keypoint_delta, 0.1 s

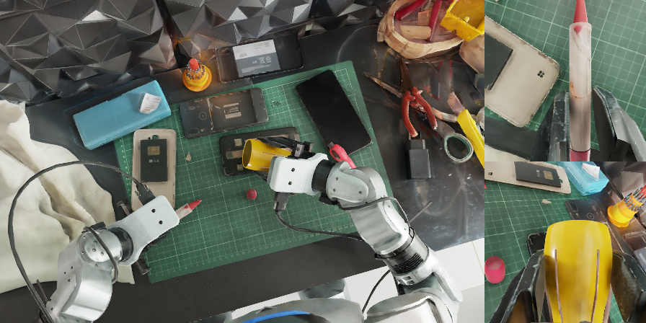R 29 753 139, -81 46 36, 20 -36 91, 44. L -132 782 28, 42 87 27, 55 0 -84, 15. Camera 822, 0 99 17, 100 0 0

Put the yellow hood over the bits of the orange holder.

R484496517511510505493498487 L500500500492500513508500488
